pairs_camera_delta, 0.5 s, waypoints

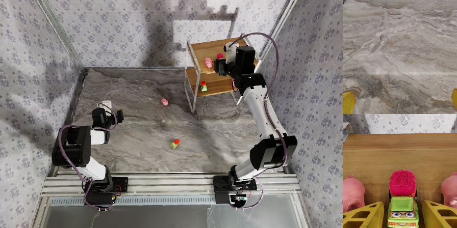R 227 -233 844, -21 -52 83, 97 -19 13, 38. L -335 -14 1041, -6 -51 86, 100 -5 4, 93. Camera 959, 0 -51 -86

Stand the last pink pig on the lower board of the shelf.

R: position x=+10 y=+30 z=-52 rotation rx=-0.7 ry=+0.2 rz=-0.7 grip=-1 | L: position x=+0 y=+0 z=+0
